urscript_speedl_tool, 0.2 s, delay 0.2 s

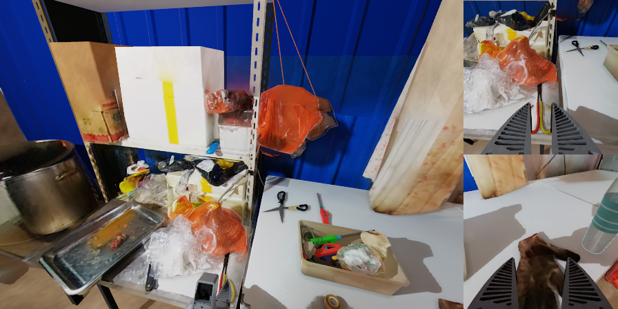R 622 619 228, 60 62 51, 65 0 -76, 96. L -33 592 333, 12 58 81, 99 -1 -15, 37. Base. Camera 662, 0 44 90, 100 -1 0

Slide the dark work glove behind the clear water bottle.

speedl(in_tool([-0.014, -0.022, 0.015, 0.09, -0.02, -0.05]), a=5) # right
rq_move(49) # right
speedl(in_tool([0.000, 0.000, 0.000, 0.00, 0.00, 0.00]), a=5) # left
rq_move(174) # left
set_base([0.000, 0.000, 0.00])
